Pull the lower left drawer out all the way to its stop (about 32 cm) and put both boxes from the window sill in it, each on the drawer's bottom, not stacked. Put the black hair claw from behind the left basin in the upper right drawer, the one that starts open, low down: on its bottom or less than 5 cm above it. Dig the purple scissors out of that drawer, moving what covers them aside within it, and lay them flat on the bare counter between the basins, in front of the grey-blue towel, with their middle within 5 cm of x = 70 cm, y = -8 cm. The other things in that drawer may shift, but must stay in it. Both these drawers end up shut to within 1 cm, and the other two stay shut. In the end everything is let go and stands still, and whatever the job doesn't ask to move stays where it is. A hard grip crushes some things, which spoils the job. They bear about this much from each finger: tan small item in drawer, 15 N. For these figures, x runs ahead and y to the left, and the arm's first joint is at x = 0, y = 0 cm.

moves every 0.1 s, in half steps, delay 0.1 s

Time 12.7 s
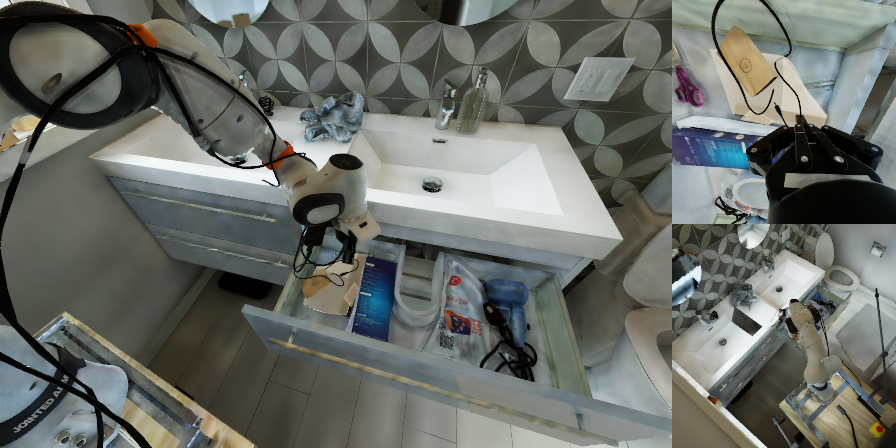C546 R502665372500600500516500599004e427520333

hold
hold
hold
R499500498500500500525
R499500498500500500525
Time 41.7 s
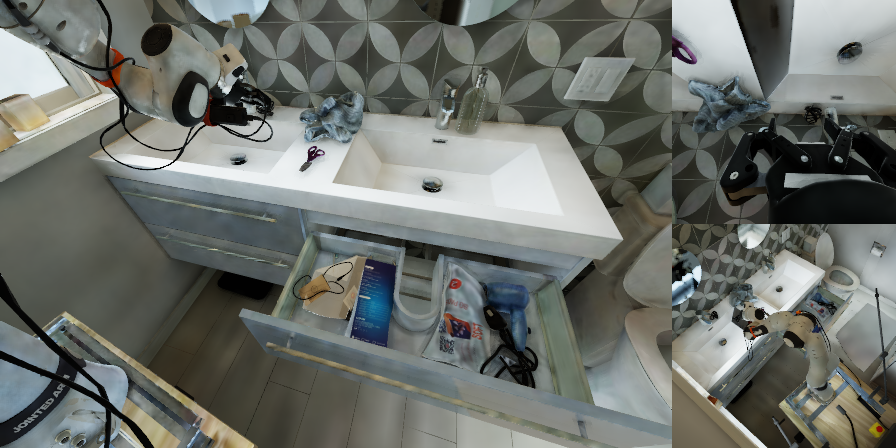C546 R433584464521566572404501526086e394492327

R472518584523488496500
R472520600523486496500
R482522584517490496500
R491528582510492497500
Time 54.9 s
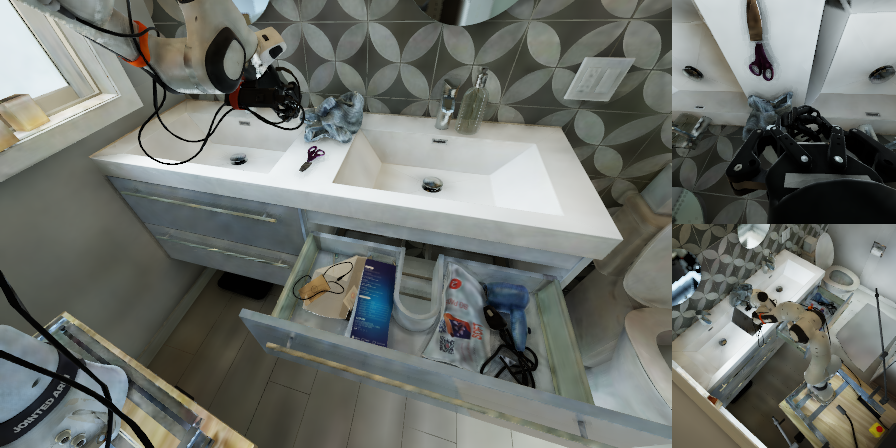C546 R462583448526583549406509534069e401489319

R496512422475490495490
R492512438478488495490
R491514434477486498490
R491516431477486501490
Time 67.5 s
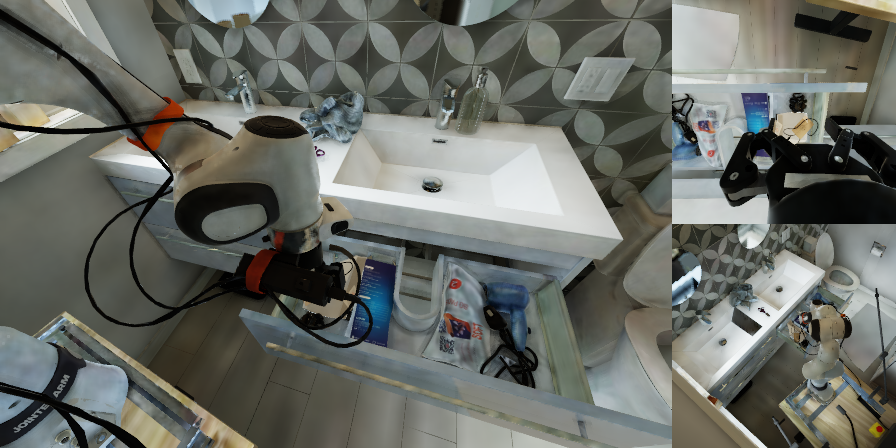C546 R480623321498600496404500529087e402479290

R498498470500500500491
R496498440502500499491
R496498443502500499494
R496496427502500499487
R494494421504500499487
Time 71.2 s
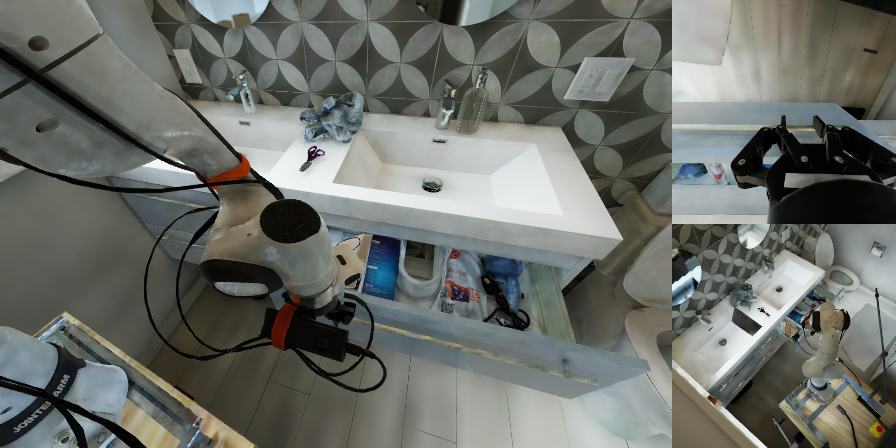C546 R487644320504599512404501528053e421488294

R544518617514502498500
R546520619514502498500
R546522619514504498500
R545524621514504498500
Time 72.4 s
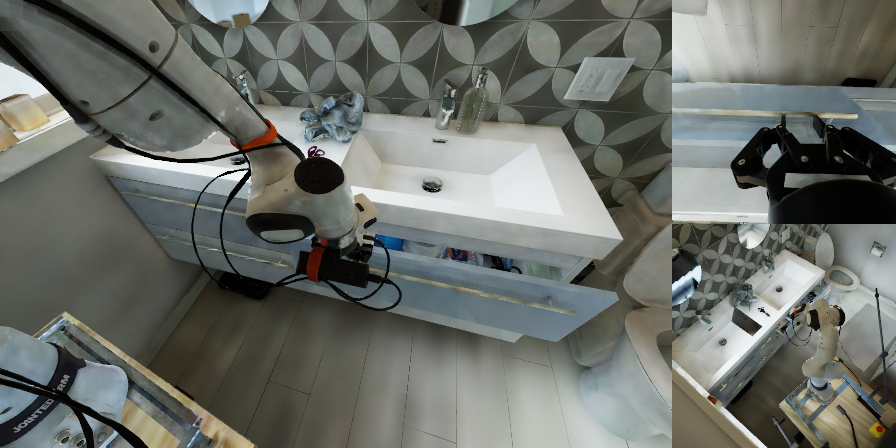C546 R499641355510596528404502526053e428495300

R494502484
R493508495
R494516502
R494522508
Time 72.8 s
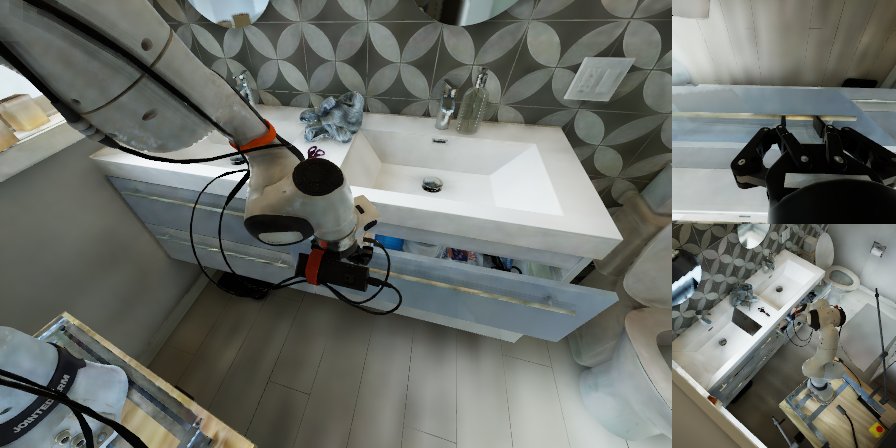C546 R499640354510596527404502527053e428495300

R496526511
R497532515
R497536518
R500540521
R504542526
R513538549503500500500
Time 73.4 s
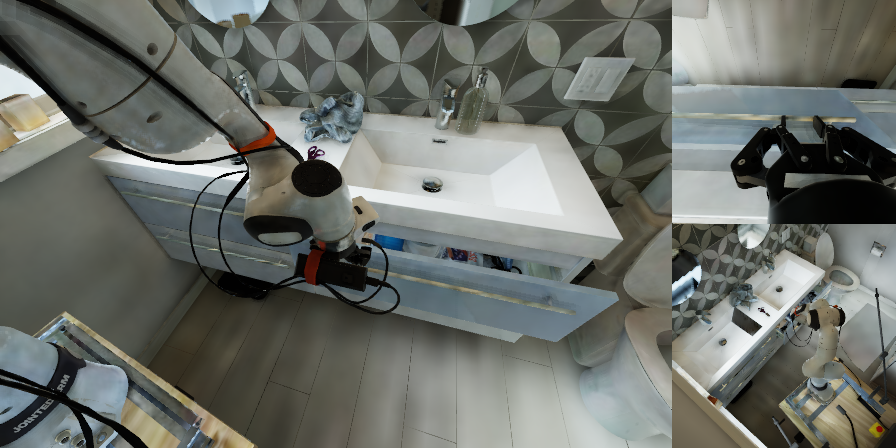C546 R498641354510596527404502527053e428495300

R520538573507502502500
R518540571505502503500
R520542580507504505500
R519542575507504505500
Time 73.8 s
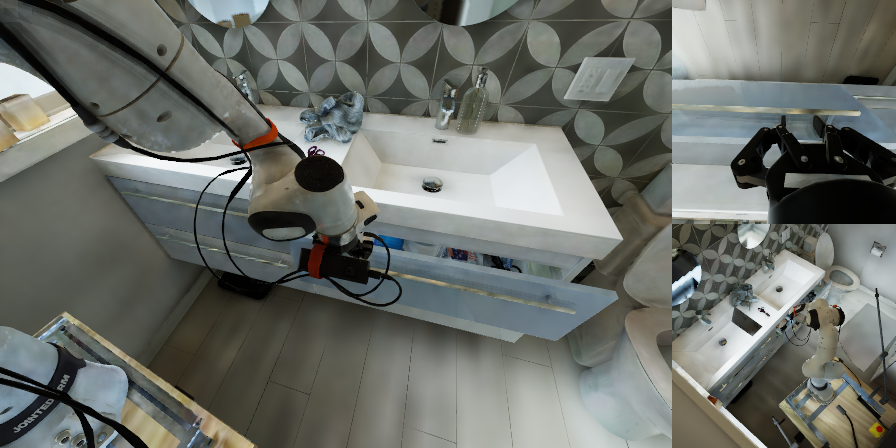C546 R500641359510595529404502526053e429497301

R523534580507504502500
R518532571505502503500
R519530568
R516530562
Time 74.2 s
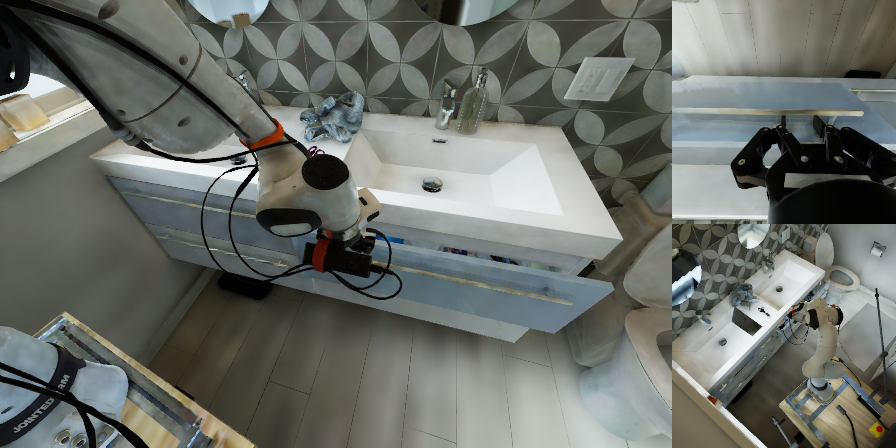C546 R502642365510595531404501527053e431499303

R514530556
R512530548
R511530543
R509528542
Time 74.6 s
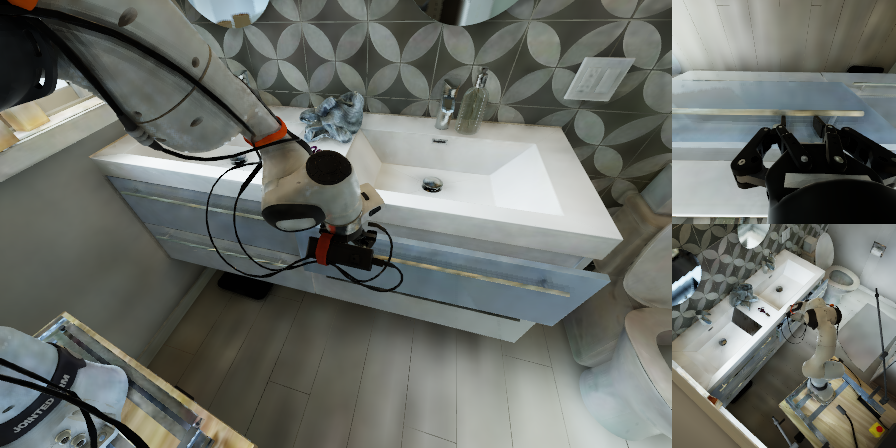C546 R503643370511594532404501528053e432501305

R508528540
R509528542
R508528538
R506528532
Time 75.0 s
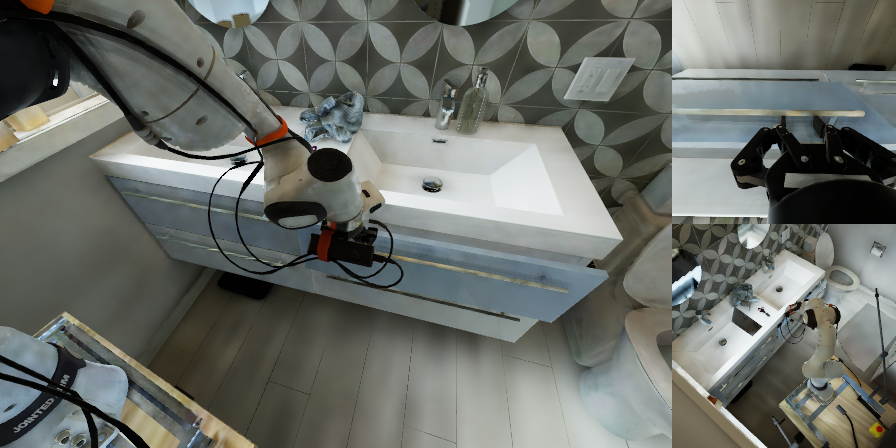C546 R504643372511594533404502528053e432502306

R505528527
R504528523
R503528521
R503528521
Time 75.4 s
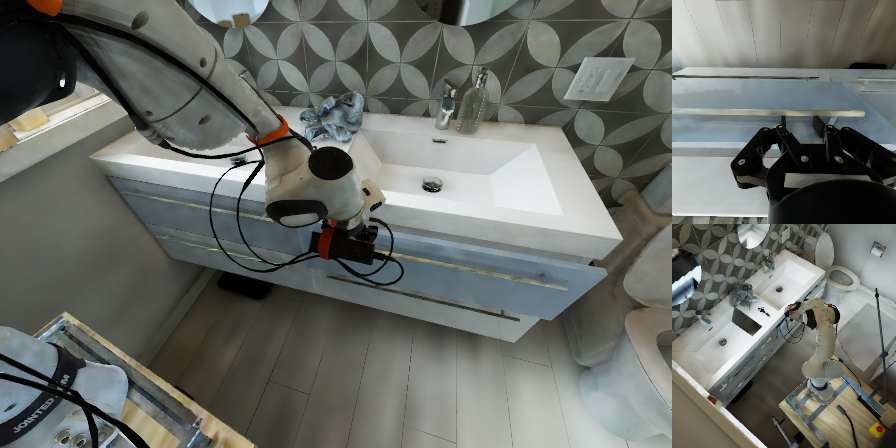C546 R504643373511594533404502528053e432502307

R503528519
R501528517
R500528513
R501528510
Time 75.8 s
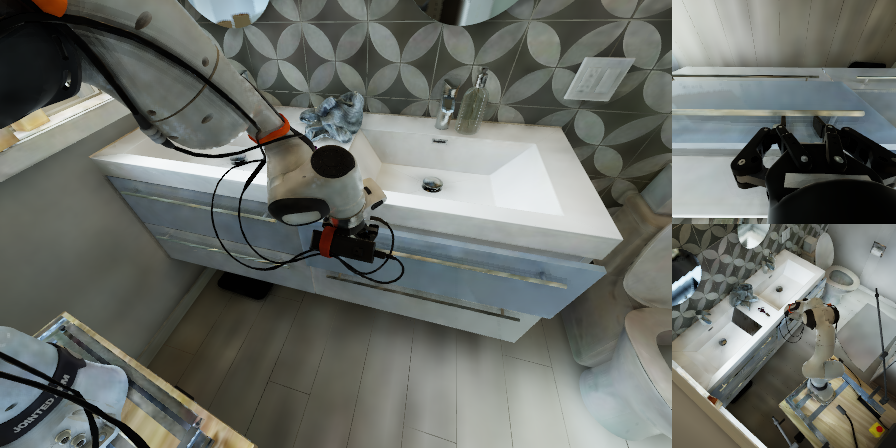C546 R505643375511594533404501528053e433503308

R499528508
R499528508
R479526491493494511500
R460524474490488519500
R436520455486482527500
R414518436483476533500
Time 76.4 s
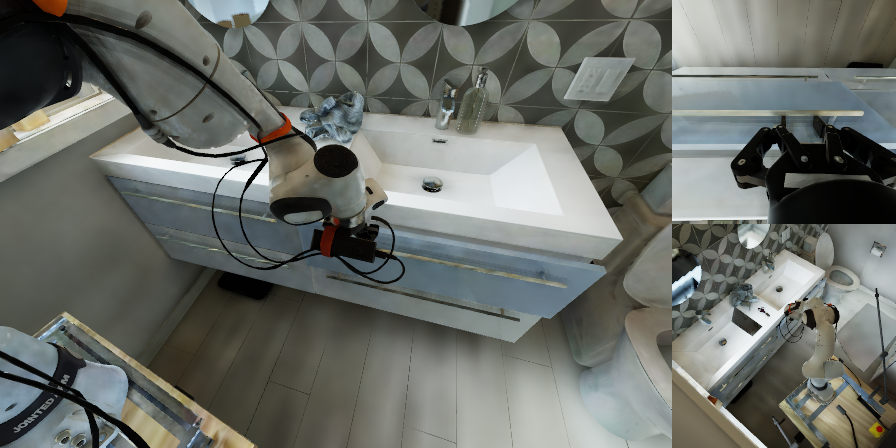C546 R505643375508594533404499528053e433503308

R397516422482472534500
R372508420476466531500
R350500425474464528500
R357502443478468524500
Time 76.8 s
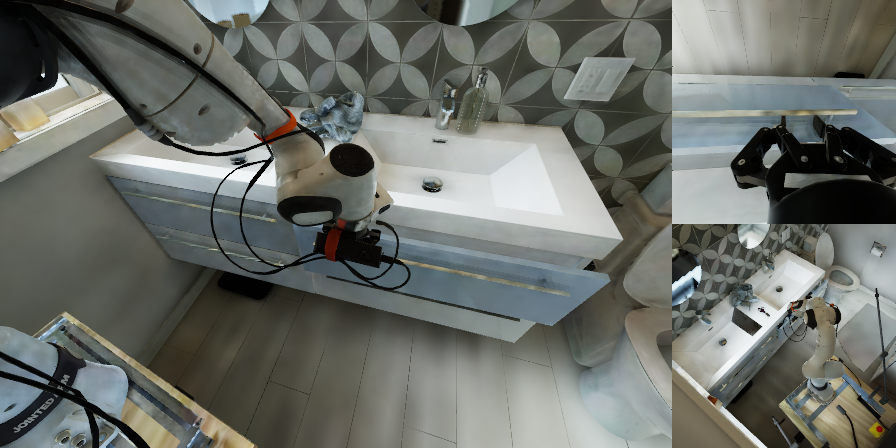C546 R502642368499596529403492523053e432501306

R335494451477464525500
R340494473481468524500
R500500500500500500500
R500500500500500500500
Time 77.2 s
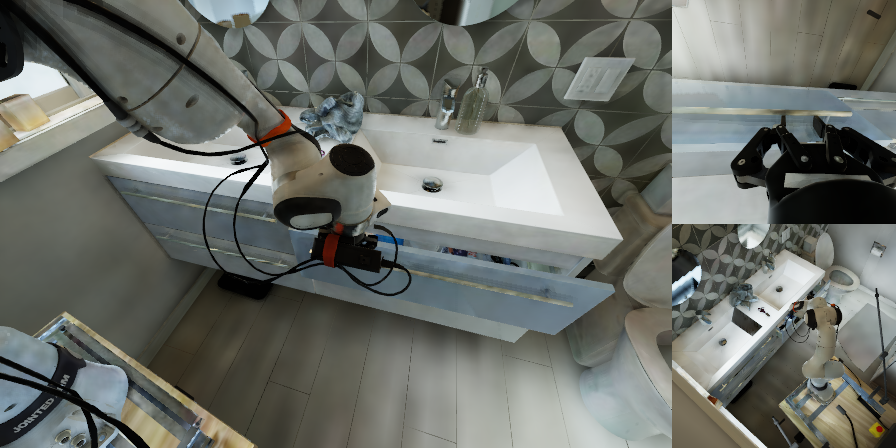C546 R498642363495597524402490518053e430499304

R536506499502506496500
R528510499
R520512502
R511514504
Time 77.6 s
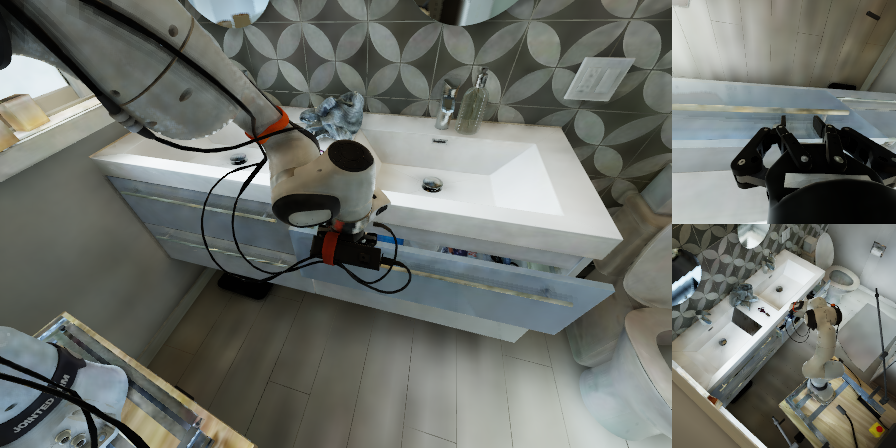C546 R499640363496597525402491518053e429498304

R508514504
R508514504
R508514504
R508512504
R507510505
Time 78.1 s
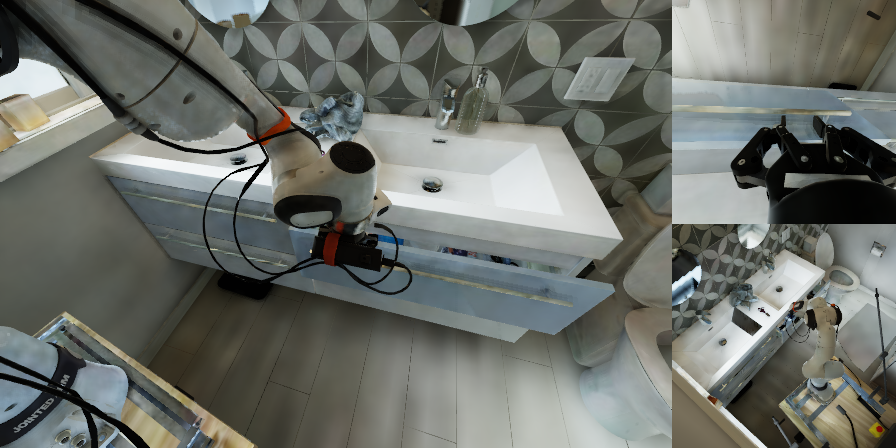C546 R500641363496597525402491519053e430499305

R505506503
R504504505
R504502505
R503486497
R501468492
R500468466496508493500
R498466439494516487500
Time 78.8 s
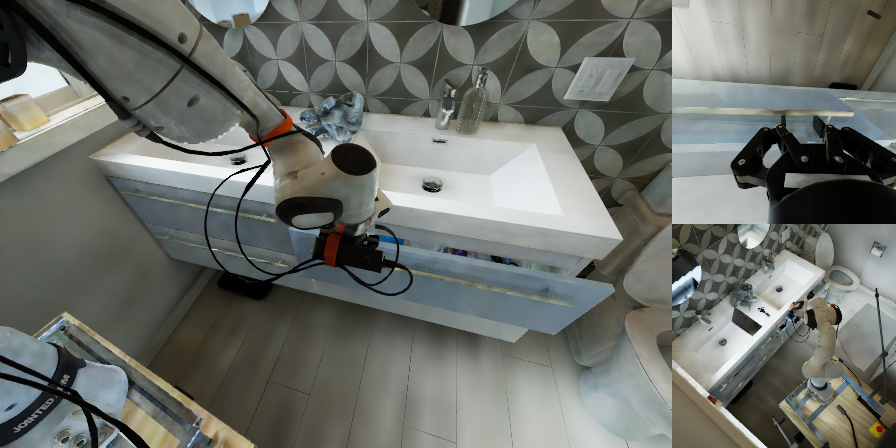C546 R501642362496597525402491519053e430499305

R488490427491518487500
R474516423490518488500
R468540443492514494500
R467556465495510497500
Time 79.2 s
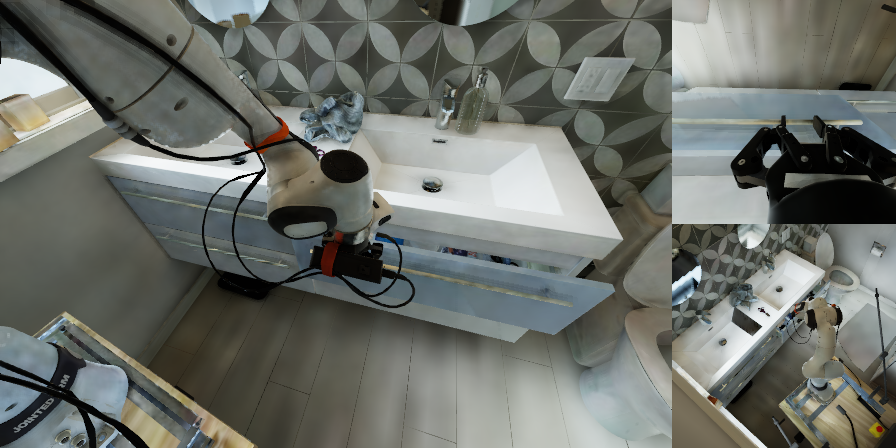C546 R503643355505597522404499526053e429498304

R477546491497506500500
R485534507
R491516518
R497502524
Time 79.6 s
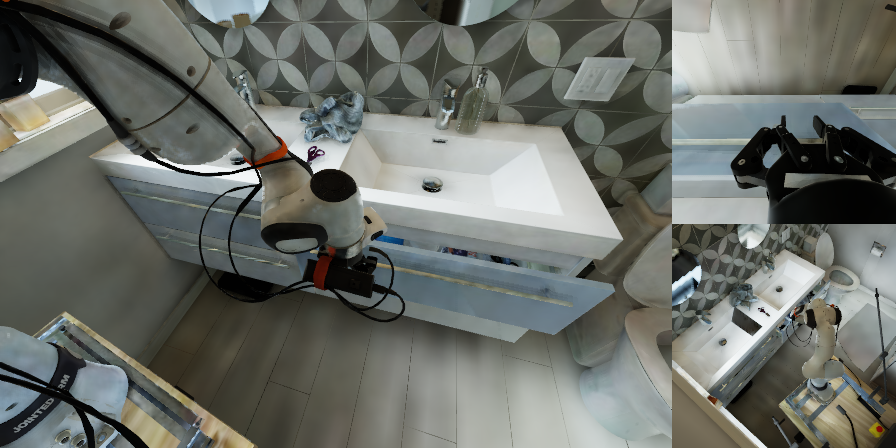C546 R501650352506598520404500529053e431501305

R499494524
R501494523
R498496520
R497498518
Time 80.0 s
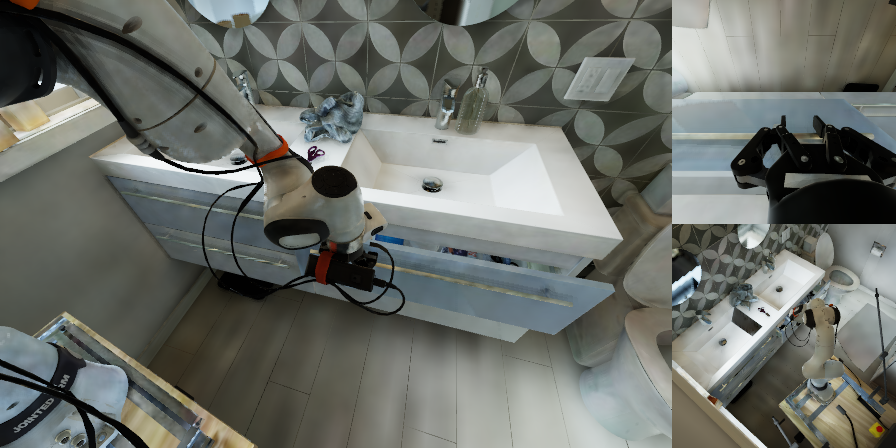C546 R502650356507598521404501529053e432502307

R502498533503502500500
R507496549506502500500
R512494566510502499500
R515492579514502498500
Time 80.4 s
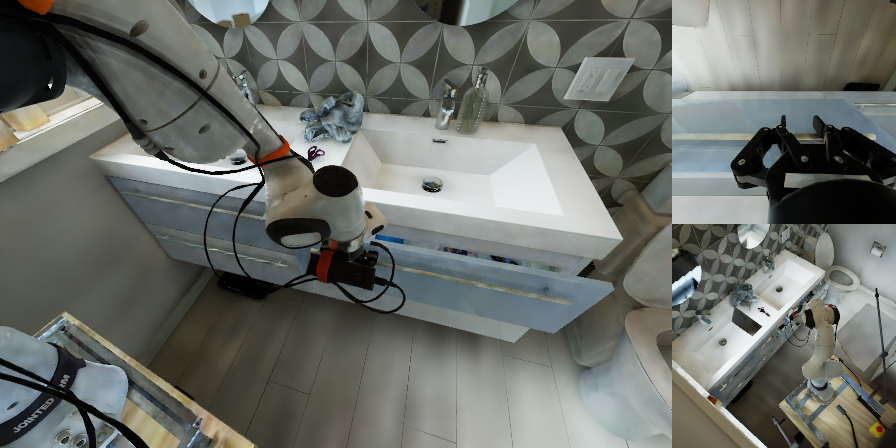C546 R503650358507597521404501529053e433503308

R518492587517502496500
R517492585517502496500
R511492569516500497500
R509492558512500498500
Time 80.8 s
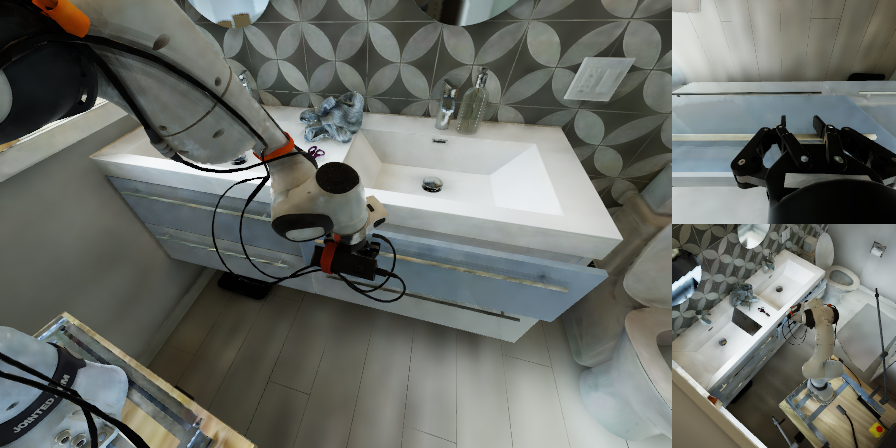C546 R505650367509596527405501530053e435506309

R508492546510498499500
R504492533506498500500
R505492530
R503492529
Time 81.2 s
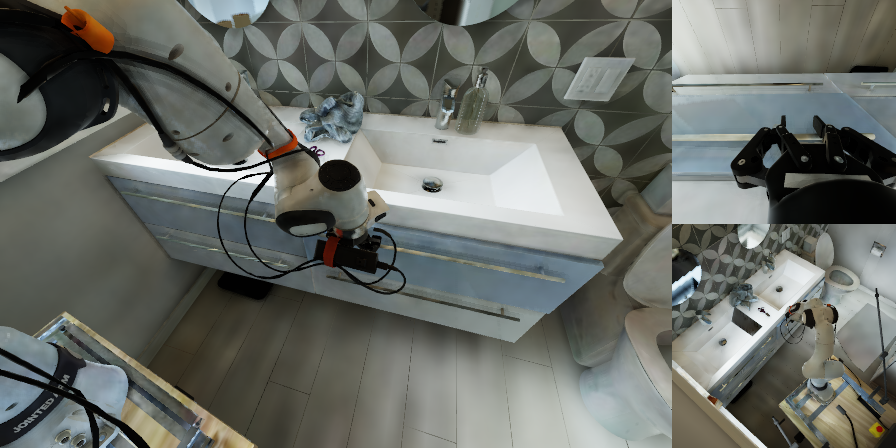C546 R507650372510595530405500530053e436508309

R505492530
R503490534
R503490537
R503490537
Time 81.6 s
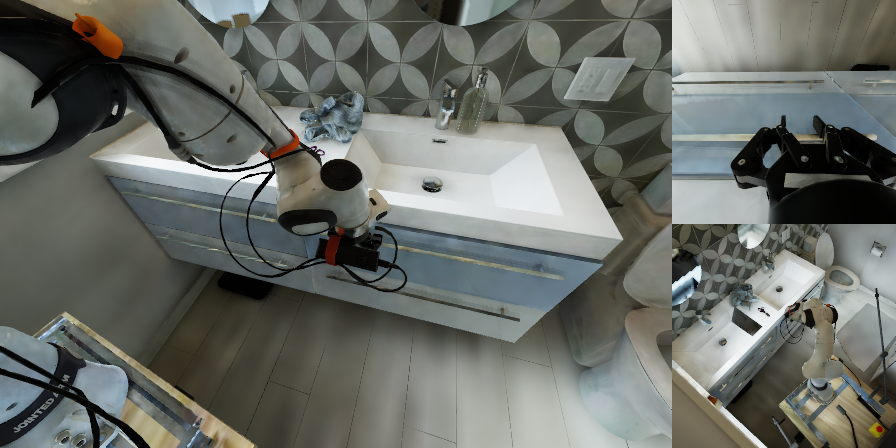C546 R507651374510595531404501530053e437509310

R502490533
R499490524
R498488523
R498486523
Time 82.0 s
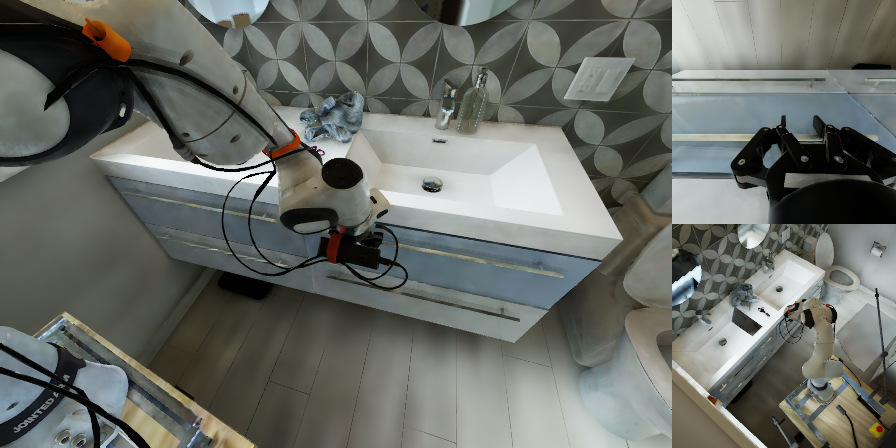C546 R508651375510595531404501529053e437509311

R497486524
R497486524
R497486524
R497486524
R497486524
R474480506498496510500
R451472489497490518500
R429464471492484525500
R413454453491480529500
R405448434488476529500
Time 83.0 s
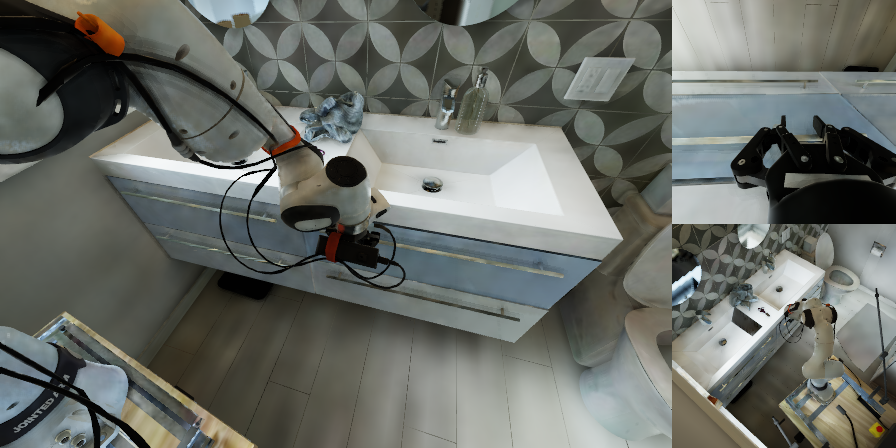C546 R504651376503595531404494526053e436508310

R420454434490480522500
R415452433486478517500
R403452435482476513500
R390448436479474512500
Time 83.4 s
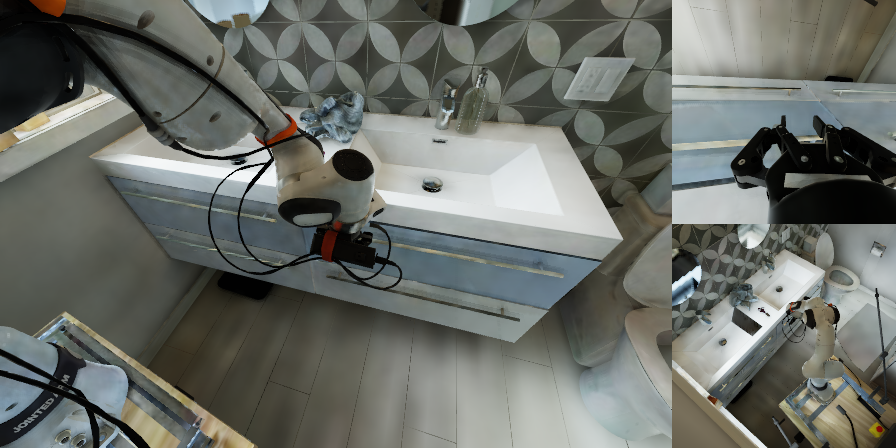C546 R495646371491596528403485519053e433503307

R405452444482480510500
R403446451481480503500
R398442458478480495500
R388436461475480492500
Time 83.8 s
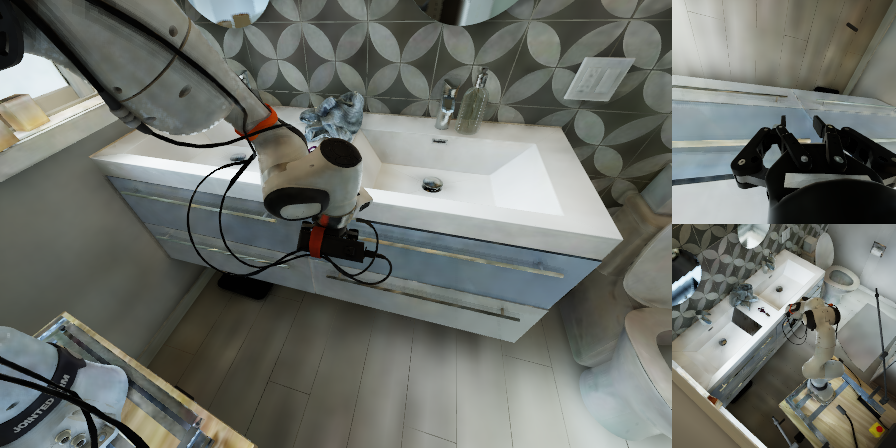C546 R485642368486597522402483510053e427497306

R404442464476484494500
R403440467478486490500
R406438464476486487500
R399436465474484482500
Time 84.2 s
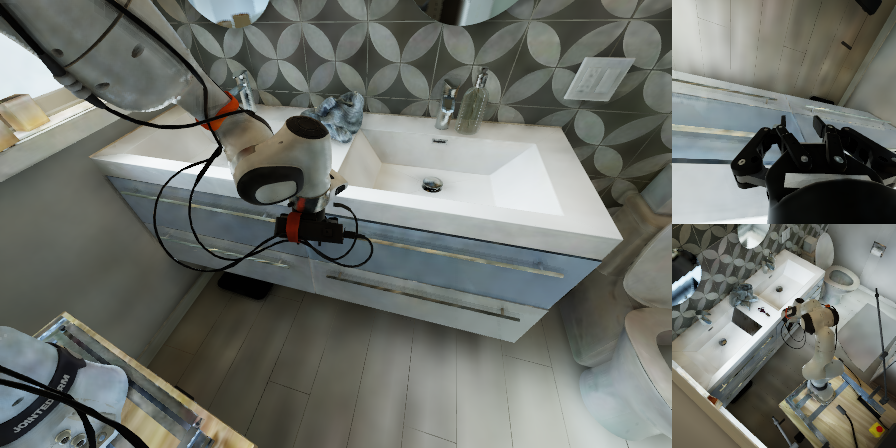C546 R474636369488598513401488502053e417491307

R415444465479488484500
R412442467480488483500
R413442466479486481500
R409440467478484480500
